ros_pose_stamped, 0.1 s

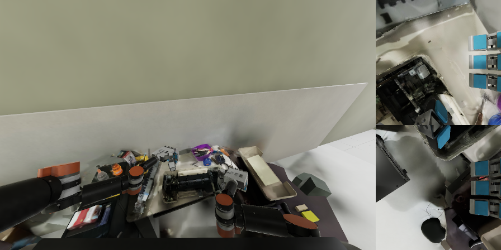R 498 -261 76, -30 2 -95, -32 94 12, 54, tips -100 -59 140, -110 -127 142, -84 -145 139, -56 -158 135. L 630 108 121, -20 -5 -98, 97 8 -21, 56, tips -101 61 138, -108 130 141, -81 145 139, -51 156 134. Base. Camera 118 1 754, 87 0 -50, 0 -100 0
right_pose: {position: {x: 0.4983, y: -0.2613, z: 0.0761}, orientation: {x: 0.170, y: -0.973, z: -0.034, w: 0.150}}
right_gripper: {position: 0.0539}
right_thumb: {thumb_x: -0.0997, thumb_y: -0.0594, thumb_z: 0.1398}
right_index: {index_x: -0.1099, index_y: -0.1270, index_z: 0.1418}
right_middle: {middle_x: -0.0840, middle_y: -0.1446, middle_z: 0.1389}
right_ring: {ring_x: -0.0559, ring_y: -0.1585, ring_z: 0.1348}
left_pose: {position: {x: 0.6298, y: 0.1081, z: 0.1206}, orientation: {x: -0.673, y: -0.732, z: 0.086, w: 0.060}}
left_gripper: {position: 0.0559}
left_thumb: {thumb_x: -0.1007, thumb_y: 0.0607, thumb_z: 0.1383}
left_index: {index_x: -0.1084, index_y: 0.1300, index_z: 0.1409}
left_middle: {middle_x: -0.0809, middle_y: 0.1453, middle_z: 0.1392}
left_ring: {ring_x: -0.0512, ring_y: 0.1560, ring_z: 0.1337}
base: {forward: 0.0000, left: 0.0000, turn_left: 0.000}

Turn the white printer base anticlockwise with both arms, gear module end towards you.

right_pose: {position: {x: 0.5095, y: -0.2642, z: 0.0609}, orientation: {x: 0.172, y: -0.969, z: -0.006, w: 0.180}}
right_gripper: {position: 0.0457}
right_thumb: {thumb_x: -0.0995, thumb_y: -0.0621, thumb_z: 0.1382}
right_index: {index_x: -0.1026, index_y: -0.1163, index_z: 0.1379}
right_middle: {middle_x: -0.0770, middle_y: -0.1335, middle_z: 0.1348}
right_ring: {ring_x: -0.0495, ring_y: -0.1474, ring_z: 0.1304}
left_pose: {position: {x: 0.6340, y: 0.1097, z: 0.0968}, orientation: {x: -0.670, y: -0.735, z: 0.086, w: 0.064}}
left_gripper: {position: 0.0463}
left_thumb: {thumb_x: -0.1002, thumb_y: 0.0637, thumb_z: 0.1367}
left_index: {index_x: -0.1007, index_y: 0.1178, index_z: 0.1364}
left_middle: {middle_x: -0.0738, middle_y: 0.1330, middle_z: 0.1347}
left_ring: {ring_x: -0.0447, ring_y: 0.1438, ring_z: 0.1280}
base: {forward: 0.0001, left: 0.0000, turn_left: 0.000}
